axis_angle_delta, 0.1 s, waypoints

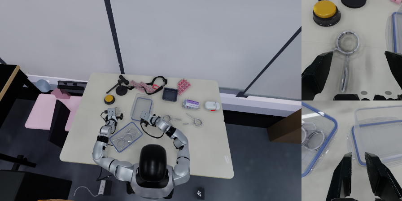R 355 78 106, 33 62 -72, 93 -34 13, 20. L 397 281 80, 80 -1 -59, 4 -100 7, 80. Camera -98 10 1175, 49 3 -87, 6 -100 1

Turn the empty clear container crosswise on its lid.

right position: 0.9 -0.6 0.6; rotation: 0.09 0.01 -1.00 7.1; gripper: 2.1
left position: 2.8 1.2 -1.2; rotation: 0.49 -0.10 0.87 7.7; gripper: 8.0
